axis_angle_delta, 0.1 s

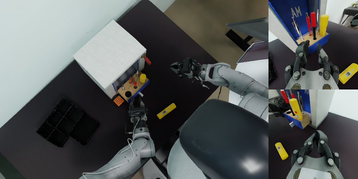R 365 -253 153, 82 51 -27, 53 -85 0, 0. L 374 -7 153, 79 -59 -17, -61 -79 -7, 23. Camera 253 126 1334, 14 -13 -98, -70 -71 0

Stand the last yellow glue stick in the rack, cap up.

right position: 0.0 0.0 0.0
left position: -1.5 -1.0 -0.5; rotation: 0.56 0.59 -0.58 9.5; gripper: 2.4
